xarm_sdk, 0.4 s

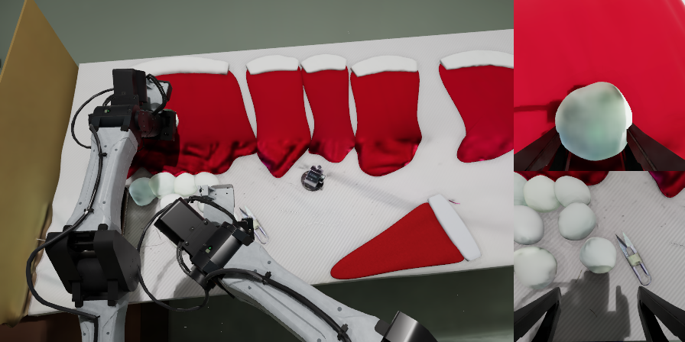R 345 39 98, 46 -1 -89, -1 -100 1, 75. L 642 171 69, 54 -13 -83, -23 -97 1, 45. Camera 151 -14 748, 45 -4 -89, -10 -99 -1
right.set_servo_cartesian([344.9, 38.9, 97.7, 179.5, -27.6, -0.1])
right.set_gripper_position(653)
left.set_servo_cartesian([641.7, 171.4, 68.6, 179.6, -33.5, -13.2])
left.set_gripper_position(393)

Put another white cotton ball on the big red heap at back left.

right.set_servo_cartesian([372.8, 41.1, 46.2, 179.6, -27.5, -4.7])
left.set_servo_cartesian([641.6, 171.4, 68.4, 179.6, -33.4, -13.2])
left.set_gripper_position(356)
